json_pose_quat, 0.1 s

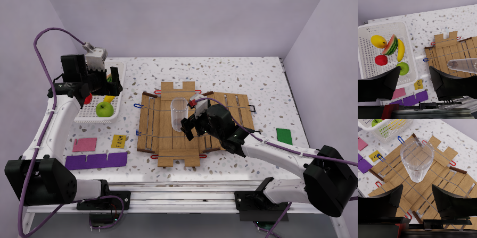R 282 -34 131, 65 61 -46, 69 -72 1, 87. L 389 285 226, 78 -19 -60, -20 -98 6, 87. Camera -118 14 850, 50 0 -87, 0 -100 0
{"right": {"position": [0.282, -0.034, 0.131], "rotation": [0.189, -0.791, -0.321, -0.486], "gripper": 0.087}, "left": {"position": [0.389, 0.285, 0.226], "rotation": [0.070, 0.891, -0.078, 0.442], "gripper": 0.087}}

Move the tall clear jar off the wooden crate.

{"right": {"position": [0.295, -0.021, 0.137], "rotation": [0.193, -0.787, -0.318, -0.493]}}
